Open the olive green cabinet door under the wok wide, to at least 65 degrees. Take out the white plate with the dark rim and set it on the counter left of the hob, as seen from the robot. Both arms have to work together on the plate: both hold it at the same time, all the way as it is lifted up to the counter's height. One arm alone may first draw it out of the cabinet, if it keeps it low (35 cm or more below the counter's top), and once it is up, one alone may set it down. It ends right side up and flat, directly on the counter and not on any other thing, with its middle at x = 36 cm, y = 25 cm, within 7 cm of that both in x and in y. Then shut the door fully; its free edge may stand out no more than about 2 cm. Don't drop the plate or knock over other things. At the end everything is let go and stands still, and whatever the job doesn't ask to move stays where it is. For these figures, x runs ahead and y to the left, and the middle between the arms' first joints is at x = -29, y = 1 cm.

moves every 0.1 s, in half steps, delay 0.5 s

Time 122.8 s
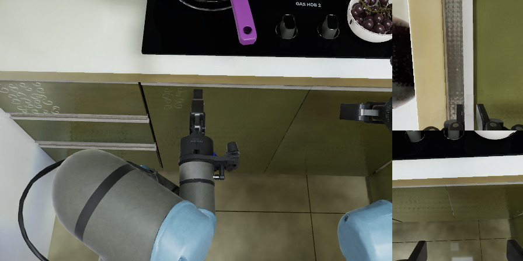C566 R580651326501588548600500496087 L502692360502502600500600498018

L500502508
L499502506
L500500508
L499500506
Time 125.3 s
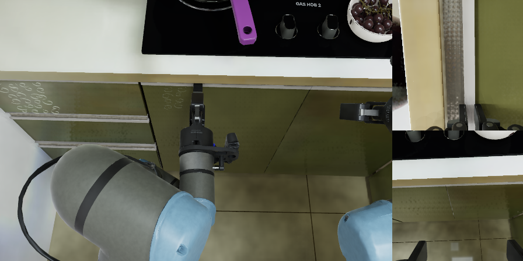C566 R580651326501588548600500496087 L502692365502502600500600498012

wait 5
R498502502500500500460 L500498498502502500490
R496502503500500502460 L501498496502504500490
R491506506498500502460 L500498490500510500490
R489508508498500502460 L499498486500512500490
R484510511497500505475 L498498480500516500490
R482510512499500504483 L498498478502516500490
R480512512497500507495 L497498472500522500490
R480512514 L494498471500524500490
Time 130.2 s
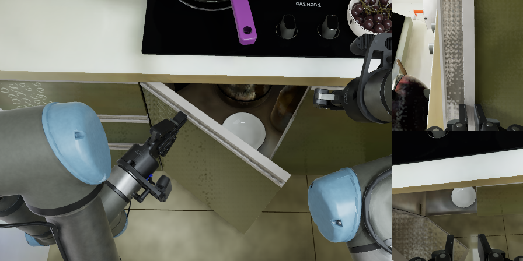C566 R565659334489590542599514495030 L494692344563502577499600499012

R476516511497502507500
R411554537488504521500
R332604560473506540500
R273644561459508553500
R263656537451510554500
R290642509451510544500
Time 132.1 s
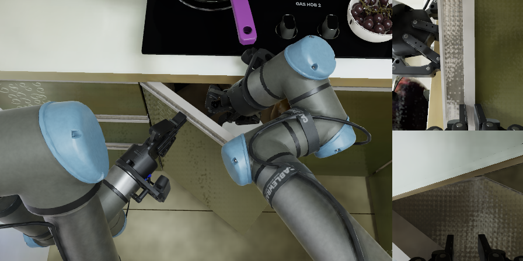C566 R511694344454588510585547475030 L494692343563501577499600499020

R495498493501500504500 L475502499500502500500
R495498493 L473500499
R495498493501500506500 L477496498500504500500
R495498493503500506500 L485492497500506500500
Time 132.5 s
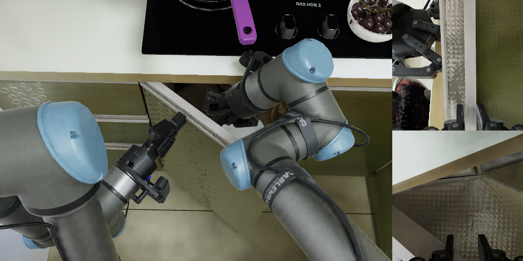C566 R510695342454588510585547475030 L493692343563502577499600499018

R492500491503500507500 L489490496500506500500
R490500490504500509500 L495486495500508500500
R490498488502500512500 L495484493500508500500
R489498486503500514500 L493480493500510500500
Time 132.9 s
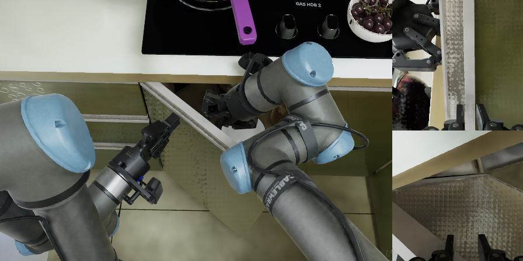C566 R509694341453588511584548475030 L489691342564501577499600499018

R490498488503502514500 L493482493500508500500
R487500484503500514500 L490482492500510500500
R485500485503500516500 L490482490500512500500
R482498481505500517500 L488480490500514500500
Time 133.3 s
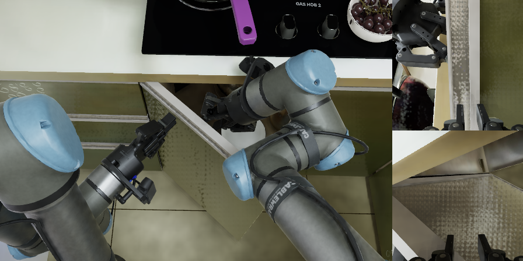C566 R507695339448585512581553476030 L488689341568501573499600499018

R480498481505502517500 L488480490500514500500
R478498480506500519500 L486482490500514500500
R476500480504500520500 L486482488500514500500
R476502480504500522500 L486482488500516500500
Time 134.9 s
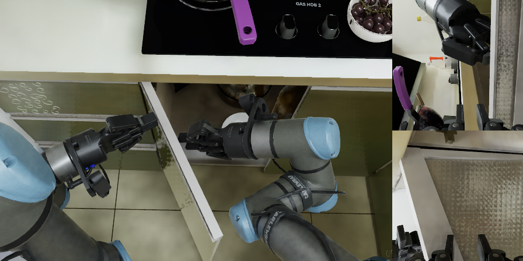C566 R493694329418553521550585483030 L480676334588501547499600499018

R486502492502500510500 L493490497500506500500
R487502496501500508500 L494492499500506500500
R487500494501500508500 L496492499
R487500494501500508500 L494492499500506500500
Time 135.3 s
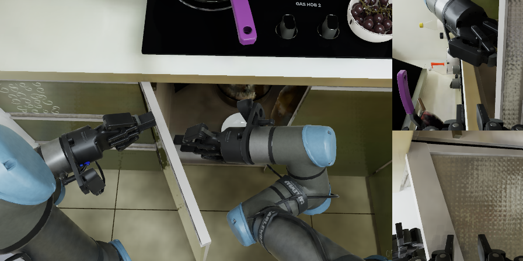C566 R490694327414546522543589485030 L479674334591501541499600499018

R489502496501500508500 L495494497500506500500
R489502496501500506500 L496494499500506500500
R491502496501500504500 L496496499
R493500497501500504500 L496496501500504500500
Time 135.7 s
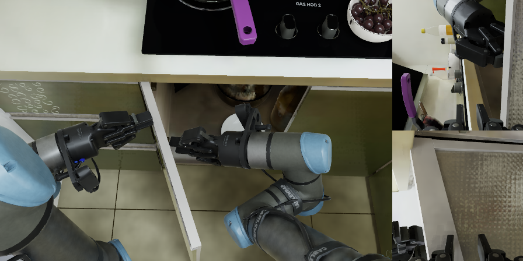C566 R488694326411541522538591486030 L478673333593502537499600500018

R494500499501500506500 L496496499
R491500498 L496496501500504500500
R491500498503500504500 L498496498
R493500497503500504500 L498496500500504500500
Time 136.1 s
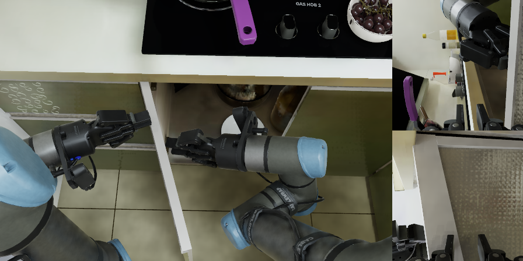C566 R486694326410536523534593487030 L477671333594502534499600500018

R496502499 L498496498
R496502499499500504500 L496498501
R493500497 L498498498500502498500
R493500497501500504500 L498498500500504498500
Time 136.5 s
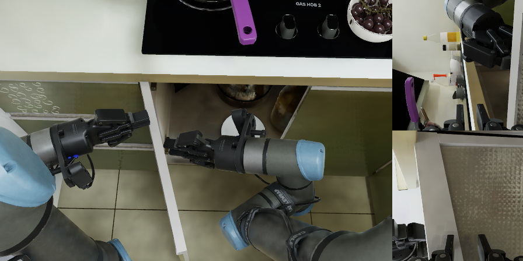C566 R485694325409534523532594488030 L477671333595502532498600500018

R494498499 L498496500
R496500499503500504500 L498498500
R496500499 L498496498
R496500499 L498496500500502500500
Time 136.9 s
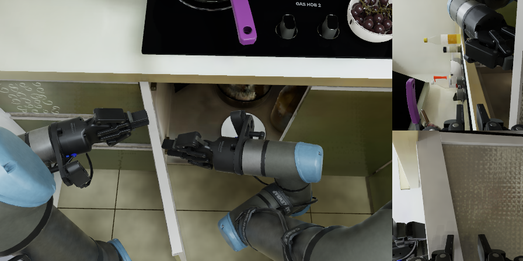C566 R484695325408532523530595488030 L476670332595502531498600500018

L500494500
hold
hold
hold
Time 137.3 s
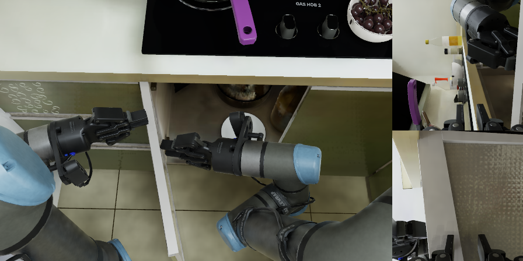C566 R483694325408530524528595490030 L476670332596501529499600500018

hold
R498508511496502501500
R497534535489510496500
R495572572478522492500
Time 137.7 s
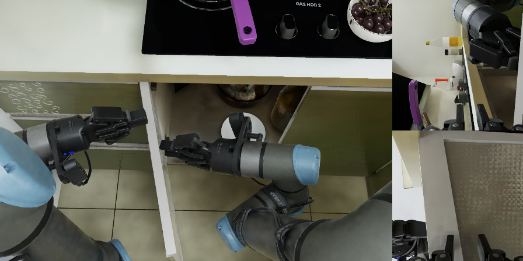C566 R483695325408530524528595490030 L476669332596501529499600500018

R500616606469536486500
R507656631460548481500
R519694645453558478500
R538728647451566477500
R561756639452572474500
R586776622456576472500
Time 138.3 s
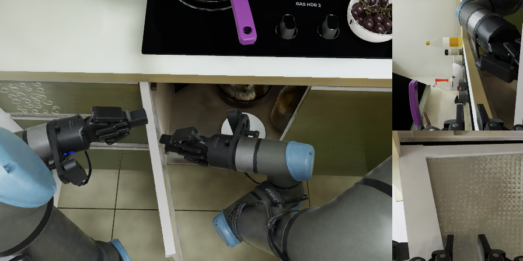C566 R482705335412537530530592475030 L476669332596501529499600500018

R608782600460578471500
R576682555476550482500
R588676536480550481500
R606688525483556477500
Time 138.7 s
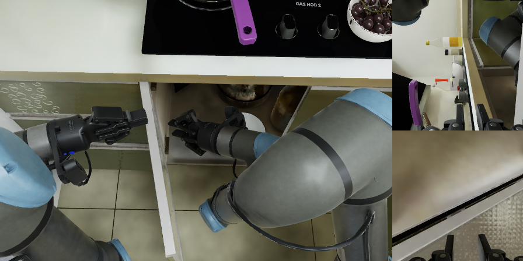C566 R488744361435560547525575439030 L476669332596501529499600500018

R648744521482572469500
R649714500488564470500
R637680482493554475500
R619644475498544478500
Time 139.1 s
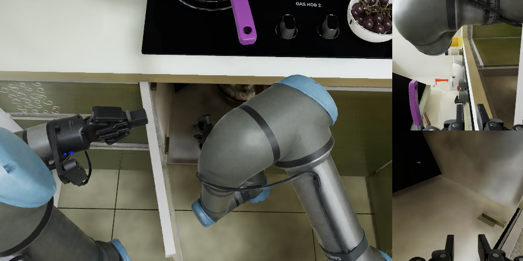C566 R503782374463576554508560420030 L476669332596501529499600500018

R593602476501534482500
R558562483500520488500
R527526491499508494500
R507508497
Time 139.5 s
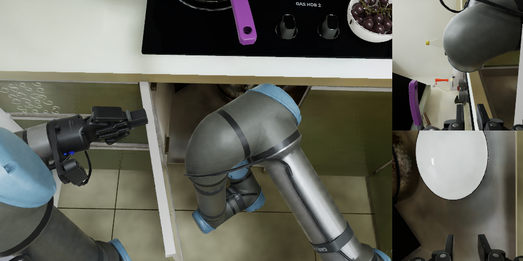C566 R529822376501584554483553417030 L476669332596501529499600500018

hold
hold
hold
R500502502 L510494498503504504506
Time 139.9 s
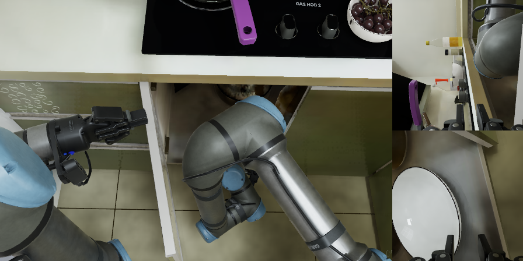C566 R541836373516583553475555420030 L476669332596501529499600500018

R501502504 L519488494505508505506
R501502504 L517488495505508505505
R503502504 L517488495512512508500
R503504504 L519488494517518513500
R503504506 L527484491524528520500
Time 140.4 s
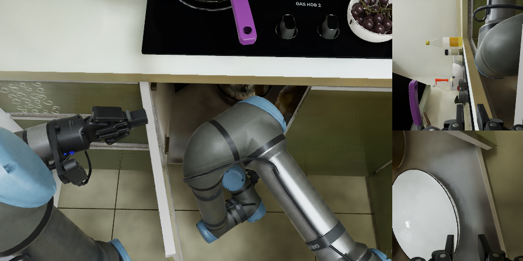C566 R541836373517583553476555420030 L476669332596501528499600500018

R503506507 L525486491524530520500
R503504507 L525486491526532521500
R503506507 L523488492526530521500
R503504506 L523488492527530523500
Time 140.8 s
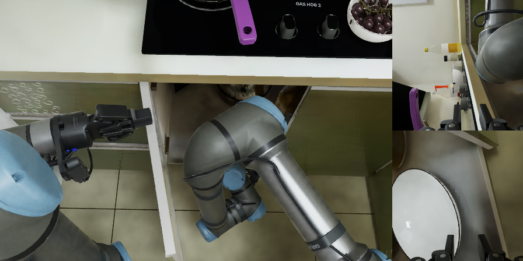C566 R542836374516583553476555420030 L480667331598505521494600507024

R501504508 L521490492527530523500
R501504506 L521490492527530523500
R501506506 L521490492527530523500
R503506506 L519490494527530523500
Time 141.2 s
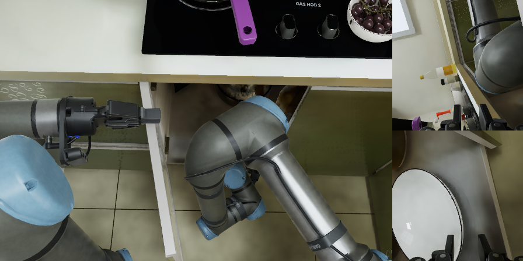C566 R542837375516583553476555420030 L485664329598517502483595527024

R503506506 L517490495529528523500
R503506506 L515492495529528523500
R503508506 L517492495529526523500
R503508506 L517492495529526525500
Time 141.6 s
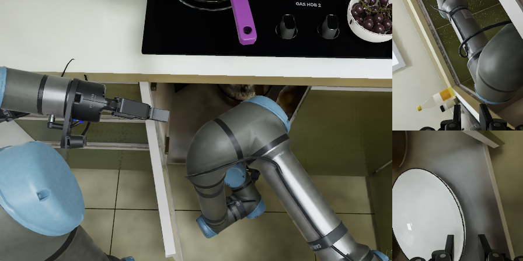C566 R542838376516583553476555420030 L489662328595531489477587544024

R501508504 L515492495529526525500
R501508504 L514494497531526525500
R501508504 L512494498531526523500
R503508504 L512494498533524522500
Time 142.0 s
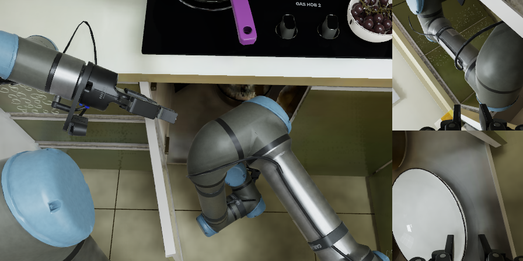C566 R543839377516583553476555420030 L492660327586547480475574563024

R503508504 L512494498533522522500
R502506502 L508496499521514516500
R500506502 L506496499521512516500
R500506502 L504496499523514516500
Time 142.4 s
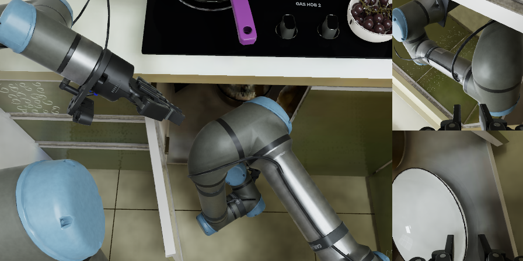C566 R543840378516583553476555420030 L495659326574563478476556579024

R500506502 L506496501523512514500
R502506502 L504496501523512514500
R502506502 L506496501523512514500
R501506504 L506496501525512514500
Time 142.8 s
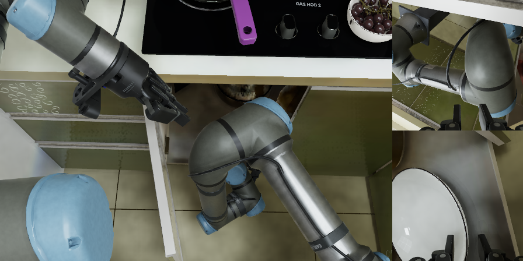C566 R543841379516583553476555420030 L496658325565574481480541589024

R501504504 L504498501525510514500
R500504502 L504496501525510514500
R502504502 L504494501525512514500
R502506502 L504496501525510512500
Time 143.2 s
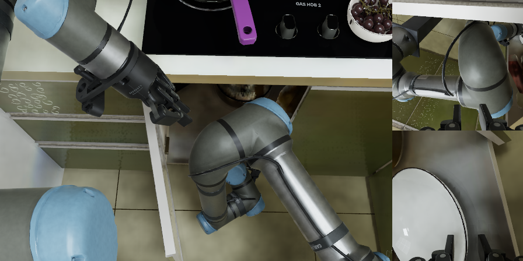C566 R543842379516583553476555420030 L497657325556582488484525596024

R502506502 L502496502525508512500
R500504502 L502496502527508511500
R500502500 L502498502518506509500
R500502502 L502498502520506508500
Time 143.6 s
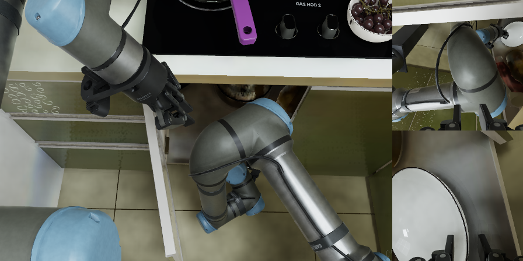C566 R543843380516583553476555420030 L499656325548588497490509599024

R500504502 L502498502522506510500
R500504502 L502496502529508511500
R502504500 L502496502532508510500
R502504502 L502498502535508512500
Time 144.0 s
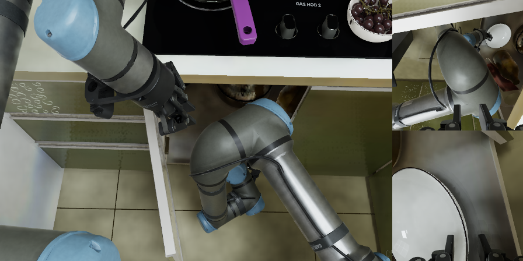C566 R544843380517584552476555420030 L499656326542590508495494600024

L502496502528506509500
L502498502530506509500
R500502500 L502496502536506507500
R500504502 L502498502546506508500
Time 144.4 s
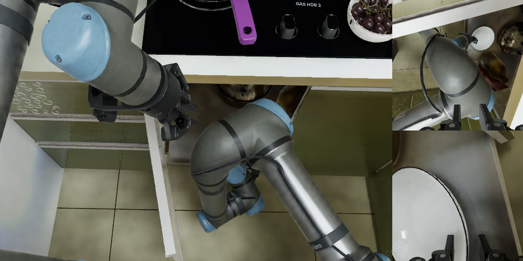C566 R544844381516583553476555420030 L500656326538591520499479598024

R500504502 L500496502546506506500
L501498504540504505500
L500496502533502504500
L500498502518500501500
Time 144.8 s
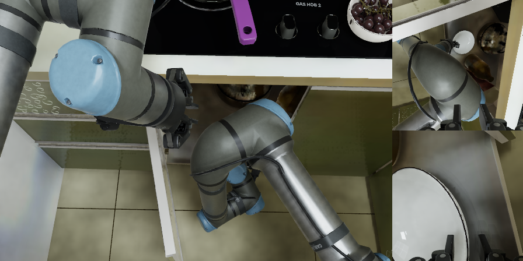C566 R544844381516583553476555420030 L500655326534587537505459591024

L498498500508500500500
hold
hold
hold
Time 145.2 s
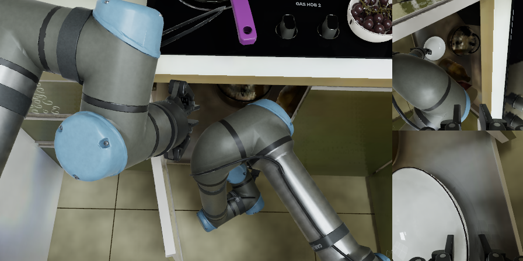C566 R544845381517584552476555420030 L501655326532575557509437577024

hold
R500502500500500500470
R500502500500500500470
R500500500500500500471
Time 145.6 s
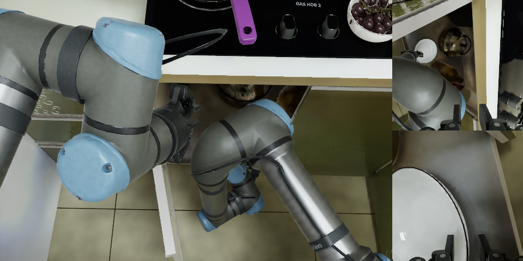C566 R544845381517584552476555420030 L500654326532573560509435575024

R500500500500500500486
R500500500500500502494
R500500500500500502494
R500498500500500500494
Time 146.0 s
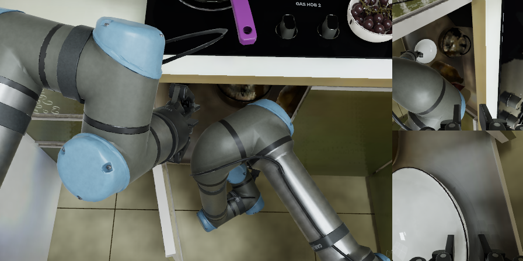C566 R544845381517584552476555420013 L500654326532573560509435575024

hold
hold
hold
hold
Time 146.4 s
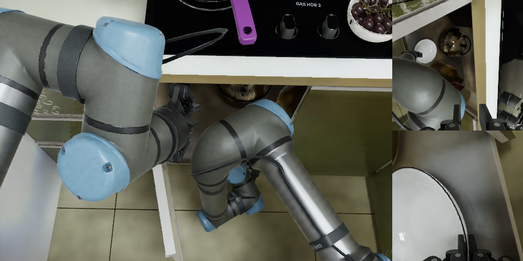C566 R544845381516584553475555420006 L500654326532573560509435575024

hold
hold
hold
hold
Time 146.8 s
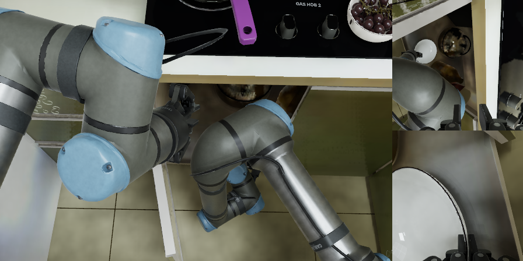C566 R544845380516584552476555420006 L500654326532573560509435575024

R497496496
R494492491500498500494
R488484482500494500494
R486480478502492502494
R485478474502488502494
R487480472500488500494
R489482472500486500494
R489482472500488500494
R492488479500490500494
R493492475500490500494
